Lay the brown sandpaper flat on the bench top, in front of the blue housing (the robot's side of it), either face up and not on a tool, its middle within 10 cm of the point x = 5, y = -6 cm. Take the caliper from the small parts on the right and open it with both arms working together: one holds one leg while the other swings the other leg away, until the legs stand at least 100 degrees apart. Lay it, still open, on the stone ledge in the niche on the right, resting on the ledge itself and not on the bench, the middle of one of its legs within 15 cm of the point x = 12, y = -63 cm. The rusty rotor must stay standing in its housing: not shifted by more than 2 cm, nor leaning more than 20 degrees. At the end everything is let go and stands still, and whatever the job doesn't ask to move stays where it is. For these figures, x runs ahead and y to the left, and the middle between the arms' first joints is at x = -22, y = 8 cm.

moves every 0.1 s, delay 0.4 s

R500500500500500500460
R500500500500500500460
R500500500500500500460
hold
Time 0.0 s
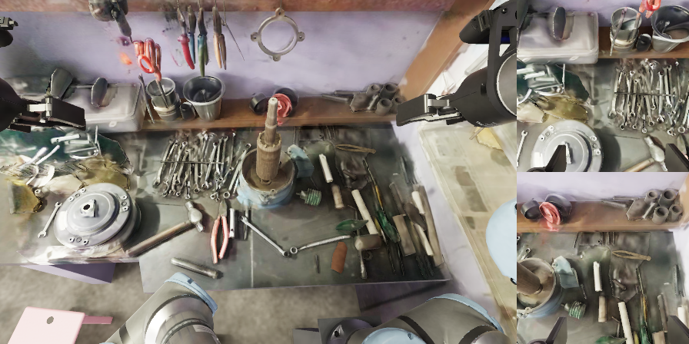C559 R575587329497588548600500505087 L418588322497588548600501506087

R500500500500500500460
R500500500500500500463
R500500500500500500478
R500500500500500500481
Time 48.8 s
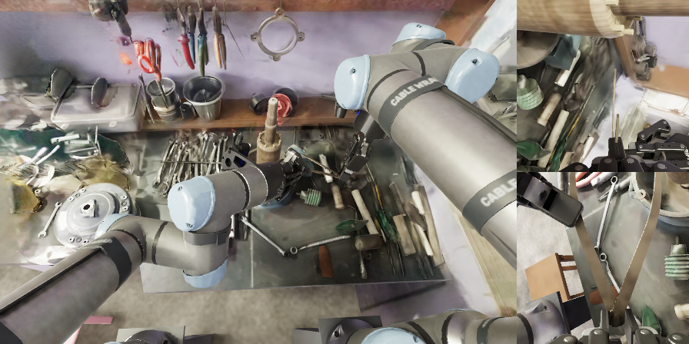C559 R556637327474585455526552581018 L532630329569550552529415544002

hold
hold
hold
hold
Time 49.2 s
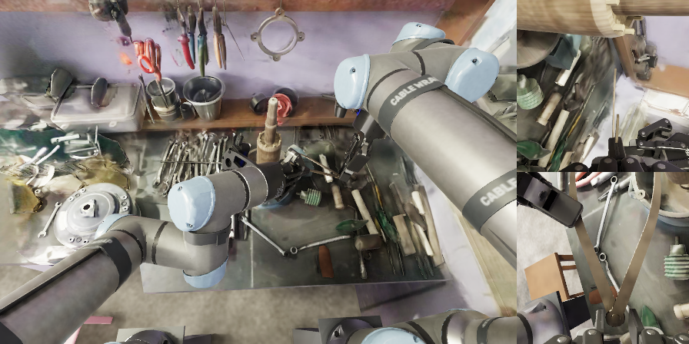C559 R556637327474585455526551582026 L532630329569550552529415544002

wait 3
R500496503501502502500
R501491506501503503500
R498489510504509508500
R496488513506514512500
R492490514509519516500
R490492514510522518500
R489494513511523519500
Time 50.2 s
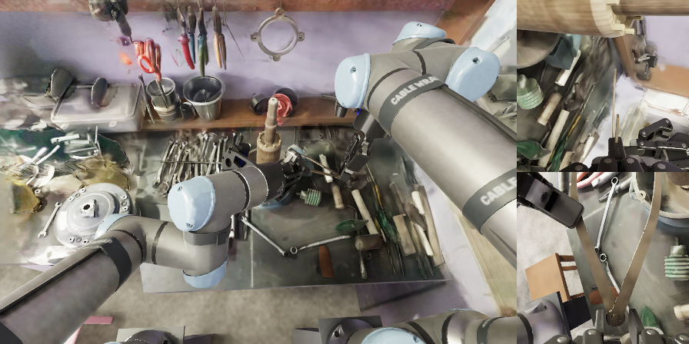C559 R556636328473585455526552582026 L532630329569550552529415544002

R488495513511524520500
R488496512511524520500
R488497512511524520500
R488497511511524520500
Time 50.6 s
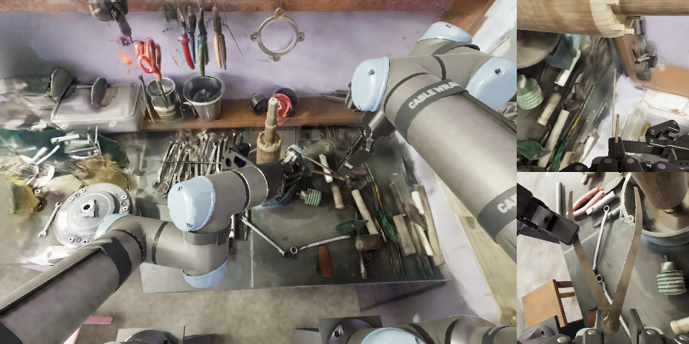C559 R554634331457583465531550581026 L532630329569550552529415544002

R488498511511524520500
R488498510511523520500
R488498509511523520500
R491498506509518516500
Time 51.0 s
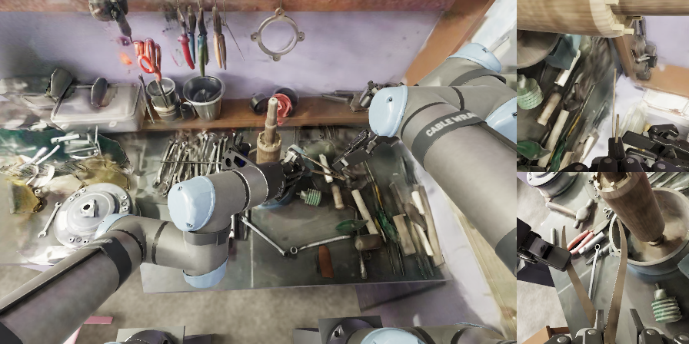C559 R551633334439577483539549578026 L532630329569550552529415544002

R491499505508517515500
R492499504508516514500
R492500504507514513500
R492501503507514512500
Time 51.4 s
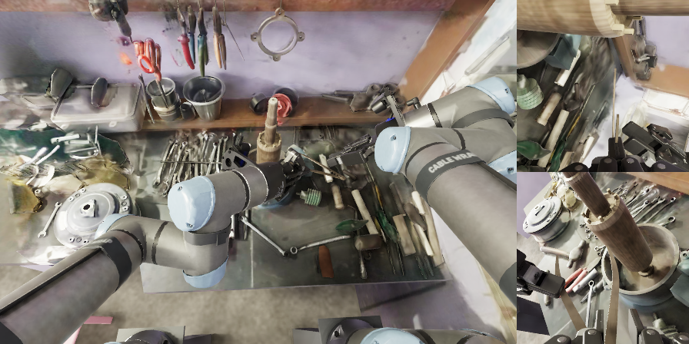C559 R548633337427568501546549574026 L532630329569550552529415544002

R493502503506513512500
R493502502505512511500
R494502502505511510500
R495501501504509508500
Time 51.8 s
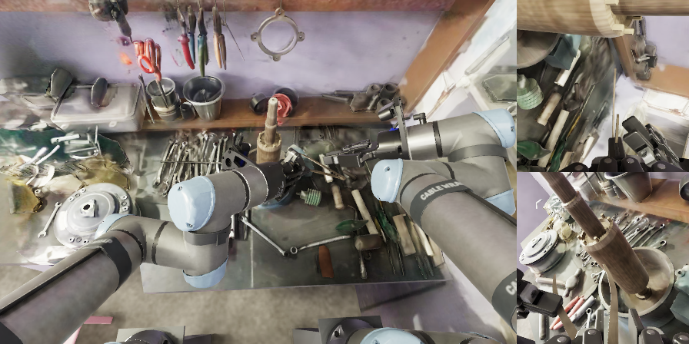C559 R546633339419556518550550571026 L532630329569550552529415544002

R496502499503506505500
R497503498502503503500
R497503497
R498504497
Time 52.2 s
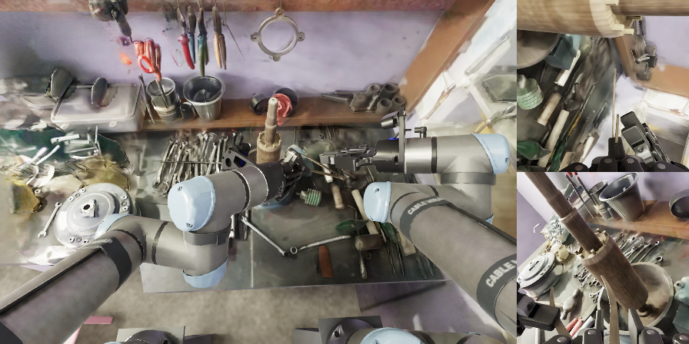C559 R544634340417548529553551567026 L532630329569550552529415544002

R498504497
R498504497
R499503498
R499503498
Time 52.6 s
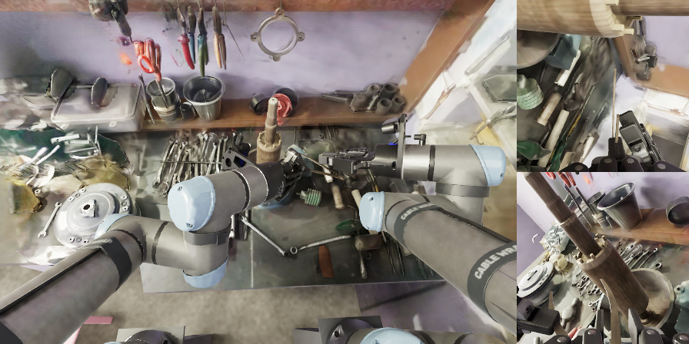C559 R543634340417545533554552567026 L532630329569550552529415544002

R499503498
R499504498
R499504498
R499504498
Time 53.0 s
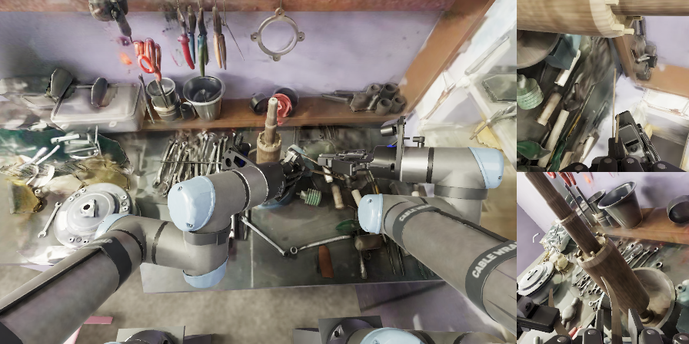C559 R543635339417544533554552567026 L532630329569550552529415544002

R499504498
R498504498
R499503498
R499503498
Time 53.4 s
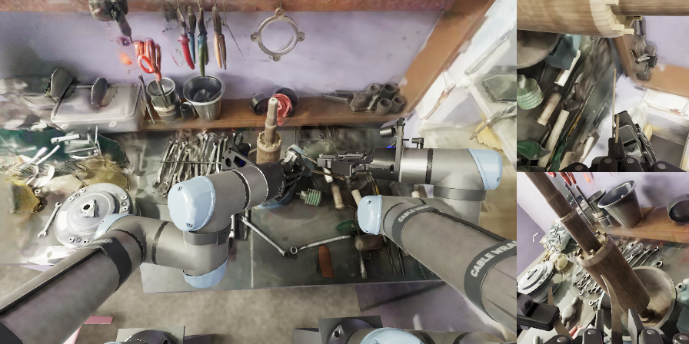C559 R543636339417544533554552567026 L532630329569550552529415544002

R499502499
R500501499499500500474
R500501499499500500474
R500501499499500500474
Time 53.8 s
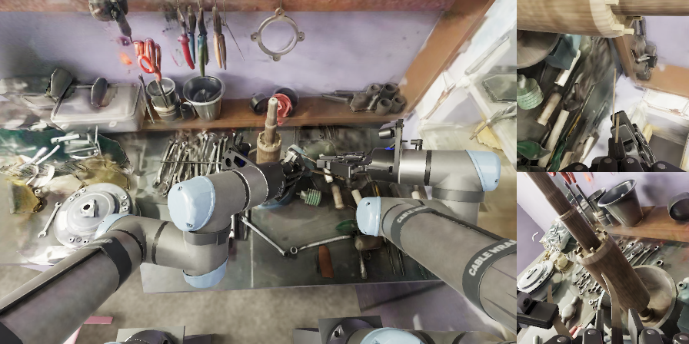C559 R543636339417544533554552567026 L532630329569550552529415544002

hold
R500499500500500500482
R500499500501500500490
R500499500501500500490
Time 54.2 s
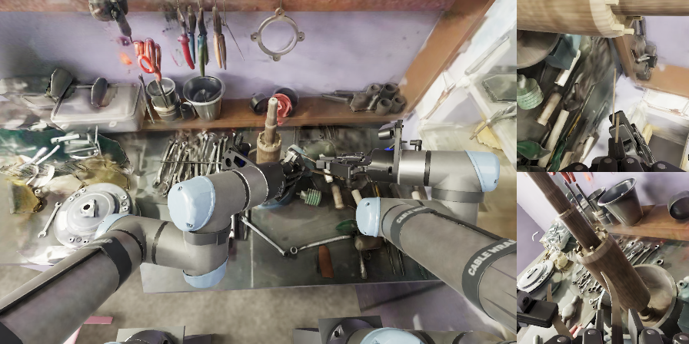C559 R542637338417544533554552566022 L532630329569550552529415544002

R500499500501500500490
hold
hold
hold
hold
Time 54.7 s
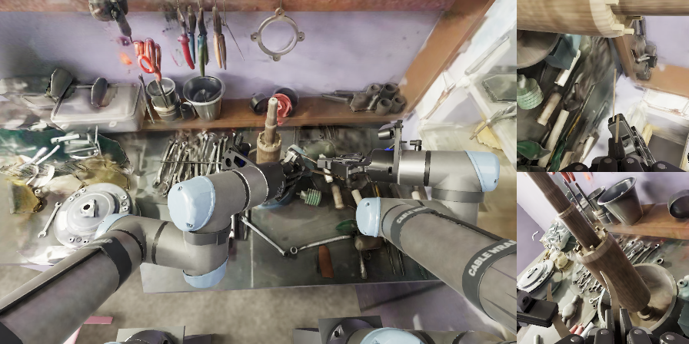C559 R542637338417544533554552566009 L532630329569550552529415544002

hold
hold
hold
hold
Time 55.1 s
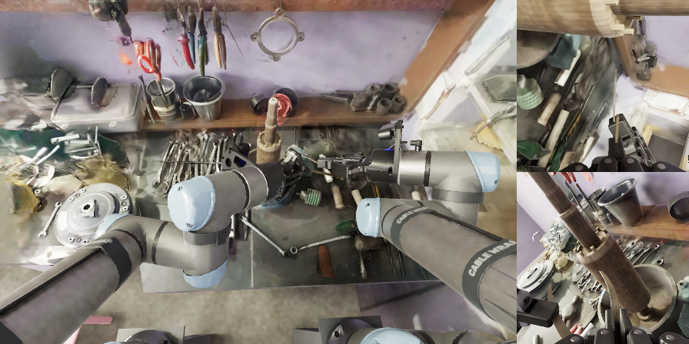C559 R542637338417544533554552567009 L532630329569550552529415544002

R503503503497507497490
R505505506495514494490
R508507508493520490490
R511508509492524488490
R512509509491526487490
R514509509491527487490
R515509508491527487490
R515508507491527487491
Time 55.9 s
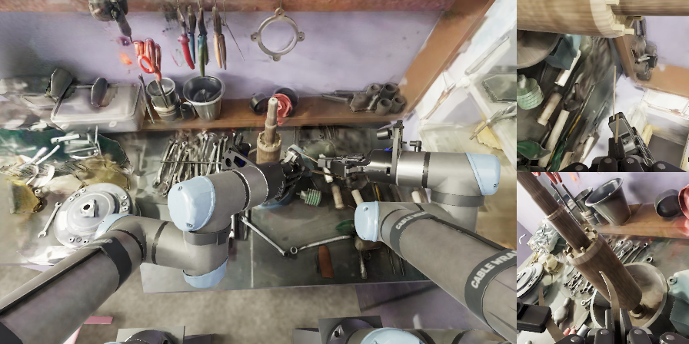C559 R543638339420548537560552562009 L532630329569550552529415544002

R516508506491527487491
R517507505491528486491
R517507503491528486491
R518506502491528486491
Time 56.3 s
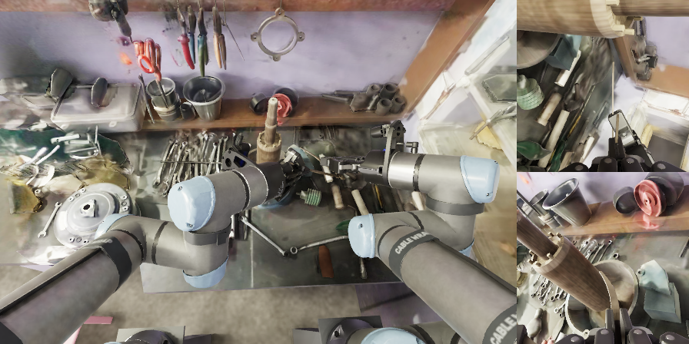C559 R546640341436559549577548543009 L532630329569550552529415544002

R518506501491527486491
R518505500492526486491
R514504500494520489491
R513503499494519490491
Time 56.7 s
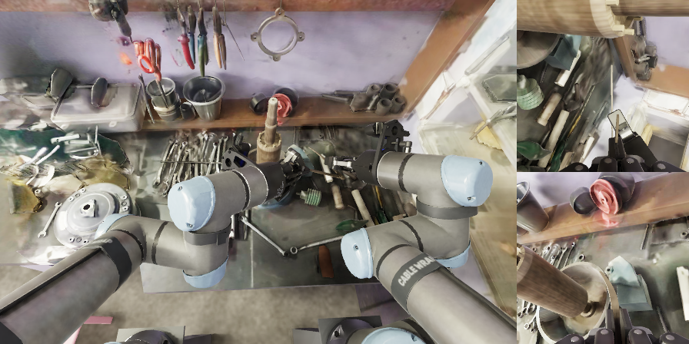C559 R550642343458571557590539517009 L532630329569550552529415544002

R512502499494518491491
R512502499495517491491
R511502498495517491491
R511501498495516492491
